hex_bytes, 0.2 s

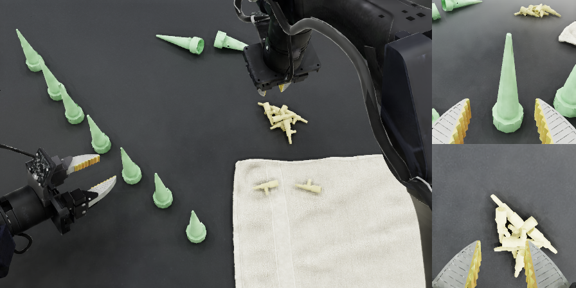R 82 637 454, -5 99 10, 95 2 30, 27. L -189 650 309, 76 27 59, 61 0 -79, 41. Camera 716, -1 88 48, 100 2 0

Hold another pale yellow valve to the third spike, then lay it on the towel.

7FB8007F4800800800B1680080080080A7F880F854
